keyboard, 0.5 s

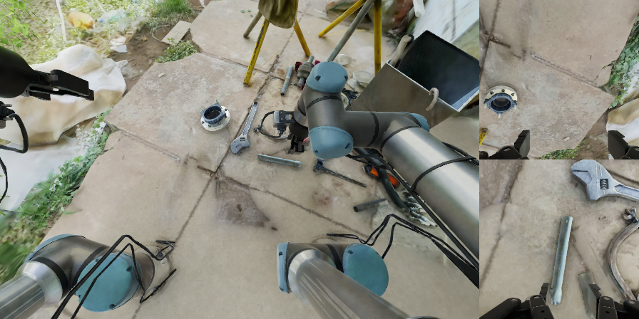R 199 592 330, 3 100 4, 6 -4 100, 49. L -359 328 298, 0 89 45, -100 0 -1, 88. Camera 736, 2 91 41, 100 -2 0

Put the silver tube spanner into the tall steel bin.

R> a2 f51 e1 x1
